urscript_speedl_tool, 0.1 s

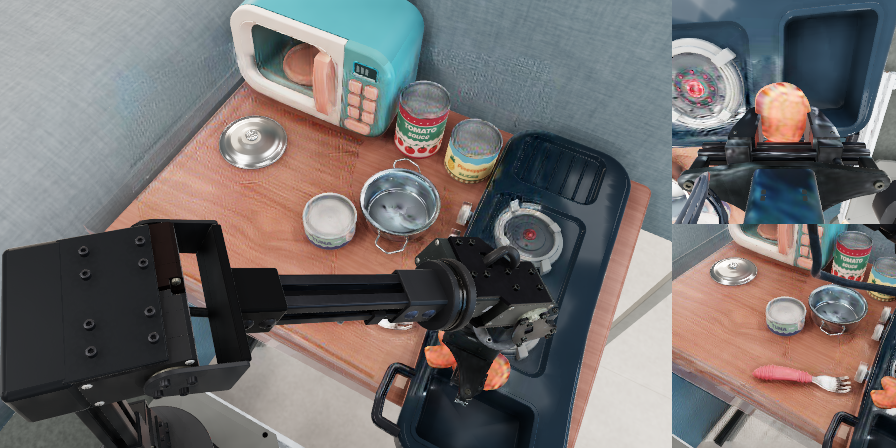R 128 523 161, -1 100 -1, -44 -1 -90, 33. Camera 610, 0 86 52, 100 0 0

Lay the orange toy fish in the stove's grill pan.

speedl(in_tool([0.074, 0.075, 0.047, 0.02, 0.01, -0.01]), a=5)
rq_move(255)
